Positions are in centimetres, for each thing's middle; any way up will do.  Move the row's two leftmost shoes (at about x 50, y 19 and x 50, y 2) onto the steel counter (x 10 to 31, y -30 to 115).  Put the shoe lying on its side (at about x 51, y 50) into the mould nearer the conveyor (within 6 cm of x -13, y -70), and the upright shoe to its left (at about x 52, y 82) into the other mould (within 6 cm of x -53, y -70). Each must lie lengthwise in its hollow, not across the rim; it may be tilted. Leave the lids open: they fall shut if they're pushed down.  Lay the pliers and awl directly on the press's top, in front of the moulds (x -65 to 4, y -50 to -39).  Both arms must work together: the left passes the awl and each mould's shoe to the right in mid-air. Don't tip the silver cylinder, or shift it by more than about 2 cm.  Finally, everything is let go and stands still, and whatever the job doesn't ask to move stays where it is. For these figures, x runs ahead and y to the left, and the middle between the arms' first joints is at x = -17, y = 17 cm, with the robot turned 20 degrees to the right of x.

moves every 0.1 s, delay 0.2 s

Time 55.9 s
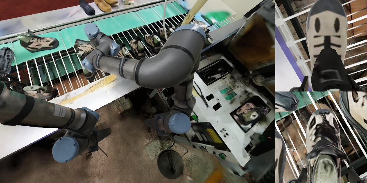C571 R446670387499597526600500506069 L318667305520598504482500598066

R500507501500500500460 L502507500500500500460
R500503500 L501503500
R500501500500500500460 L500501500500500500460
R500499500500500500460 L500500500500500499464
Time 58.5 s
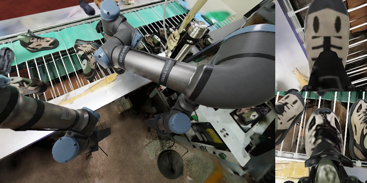C571 R467637370484597519575500567042 L325637306521598503483500599035

R547510454500441501490 L554466510500503500490
R544513456500442501490 L557471510500503500490
R542516457500442502490 L559474510
R539517460500446501490 L560475510500503500490
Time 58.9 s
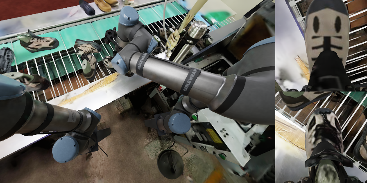C571 R480638358477597508534500594042 L336627308521598503485500599035

R537518463500449501490 L560475510
R531523469500457501490 L560476510501503500490
R526527474500464501490 L561476510
R518536482500475501490 L561477510501503500490
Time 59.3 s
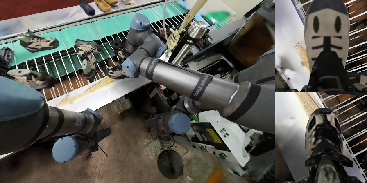C571 R490643349475597497489500599042 L350621310521598502487501599035

R511543488500484501490 L561478510
R508543494500491501490 L561479510500503500490
R507541497500495501490 L561479510500503500490
R508533500 L562480510500503500490
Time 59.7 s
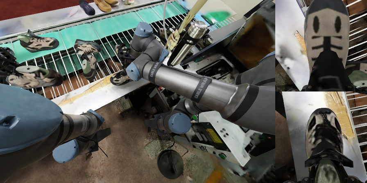C571 R495651344476597491466500594042 L364615313521598502490500599035

R510526502 L562481510500503500490
R508517502500500500523 L563482510500503500490
R506510502500500500523 L563483510500503500490
R503505501500500500523 L563485510500503500490
